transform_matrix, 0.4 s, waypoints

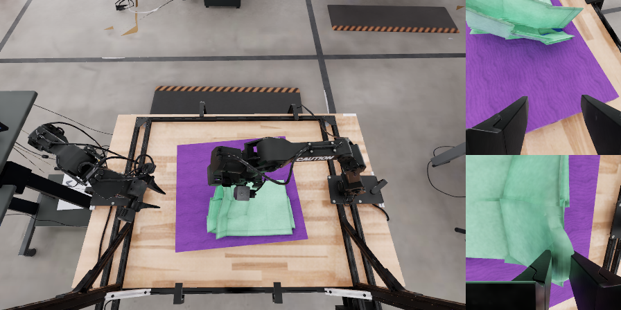R -37 36 240, -3 47 -88, -8 88 47, 12. L -91 247 245, -18 -69 -70, -97 25 0, 39. Camera -253 8 928, 42 0 -91, -1 -100 -1
right matrix: -0.996 -0.083 -0.033 -0.037 -0.089 0.877 0.472 0.036 -0.010 0.473 -0.881 0.240; gripper: 0.012
left matrix: -0.175 -0.967 -0.185 -0.091 -0.674 0.255 -0.693 0.247 0.717 0.003 -0.697 0.245; gripper: 0.039

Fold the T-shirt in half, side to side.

right matrix: -0.998 -0.062 -0.027 -0.036 -0.068 0.876 0.478 0.013 -0.006 0.479 -0.878 0.250; gripper: 0.000
left matrix: -0.176 -0.968 -0.179 -0.092 -0.672 0.250 -0.697 0.247 0.719 -0.002 -0.695 0.245; gripper: 0.040
